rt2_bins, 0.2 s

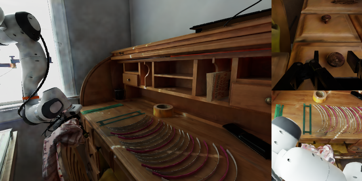R 405 246 -111, 43 -4 -90, 7 100 -1, 56. Camera 195 -562 316, 60 77 -20, 79 -62 -4

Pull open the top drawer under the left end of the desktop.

0 127 128 129 128 128 128 96
